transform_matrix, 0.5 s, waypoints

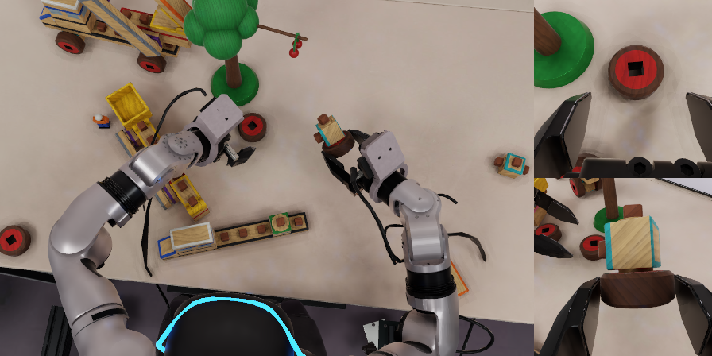R 363 -124 111, 66 66 -37, 70 -71 -3, 51. L 394 48 46, 51 -49 -71, -71 -70 -3, 72. Camera 75 -31 917, 27 2 -96, 9 -100 0
right matrix: 0.283 0.700 0.656 0.363 0.241 -0.714 0.657 -0.124 0.928 -0.028 -0.371 0.111; gripper: 0.051
left matrix: 0.482 -0.712 0.510 0.394 -0.517 -0.702 -0.491 0.048 0.708 -0.027 -0.706 0.046; gripper: 0.072

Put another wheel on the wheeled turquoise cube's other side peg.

right matrix: 0.285 0.700 0.655 0.363 0.241 -0.713 0.658 -0.124 0.928 -0.029 -0.372 0.111; gripper: 0.011
left matrix: 0.502 -0.697 0.512 0.416 -0.480 -0.717 -0.506 0.026 0.720 0.008 -0.694 0.015; gripper: 0.074
